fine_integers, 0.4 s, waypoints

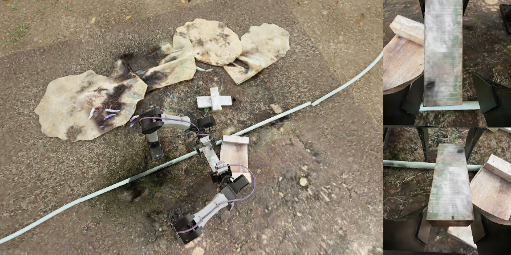R 315 -44 330, -3 87 -49, 100 7 7, 62. L 298 69 305, 3 -95 -31, -100 -4 4, 87. Camera 121 -145 1512, 11 31 -94, 94 -34 0
31509,-4376,32966,-14921,-16660,-9427,6221,29849,6851,30506,14829,-13859,10379,8700

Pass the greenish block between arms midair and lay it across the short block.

31560,-4517,32960,-14945,-16682,-9557,2146,29624,6120,29456,14933,-13978,10281,8700
